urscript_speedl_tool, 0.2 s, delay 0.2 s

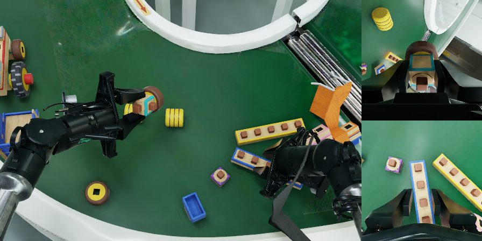R 175 971 364, -40 87 29, 54 -3 84, 33. L -77 827 432, 67 48 56, 3 -78 63, 31. Camera 1019, 0 90 43, 100 0 0

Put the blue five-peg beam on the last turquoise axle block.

speedl(in_tool([-0.019, 0.012, 0.019, 0.00, 0.00, 0.00]), a=5) # right
rq_move(255) # right
speedl(in_tool([0.000, 0.000, 0.000, 0.00, 0.00, 0.00]), a=5) # left
rq_move(255) # left
